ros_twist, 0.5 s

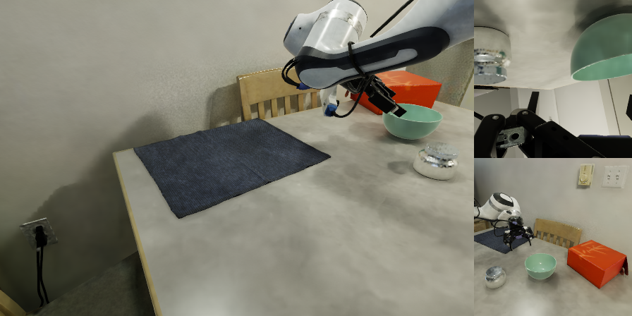R 649 -47 119, -45 -73 -52, 77 -61 17, 88. Camera 261 637 356, 76 -41 -51, -48 -88 -1

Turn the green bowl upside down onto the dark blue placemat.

twist: {linear: {x: -0.025, y: -0.036, z: -0.025}, angular: {x: 0.01, y: 0.00, z: 0.01}}
gripper: {position: 0.076}
